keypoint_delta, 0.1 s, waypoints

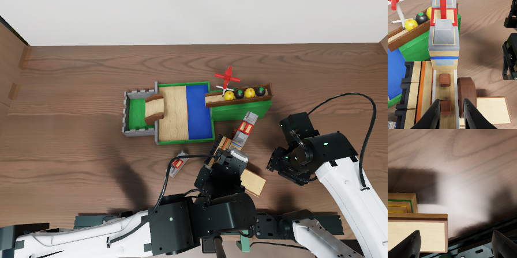R 251 661 106, 1 100 -1, 88 -1 -47, 56. L 80 535 100, 42 58 70, 86 -2 -50, 20. Camera 806, -2 94 34, 100 2 0

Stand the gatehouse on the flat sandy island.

R501500499494499504502501500 L500506501491499507498497501
